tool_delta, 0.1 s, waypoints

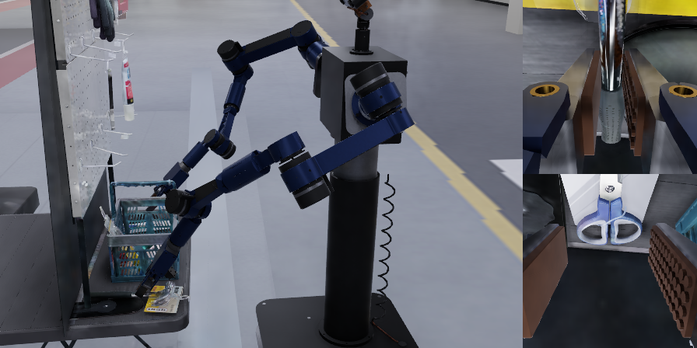R -391 837 1964, -67 72 -16, 24 1 -97, 42. L -334 886 1484, -55 82 12, -4 12 -99, 11. Base. Camera 919, 0 34 94, 100 0 0

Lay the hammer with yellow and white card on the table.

R501500500500500500501 L500500499500500500533 B499500500
